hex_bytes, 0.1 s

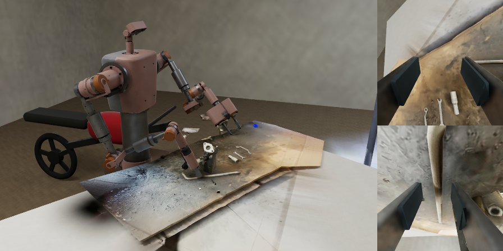R 48 831 1569, 42 90 10, -24 0 97, 35. L 240 638 1688, 55 69 -48, -84 45 -31, 50. Camera 865, 0 34 94, 100 0 0

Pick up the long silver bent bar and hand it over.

8117FD8218008008009008008008008008008005B9
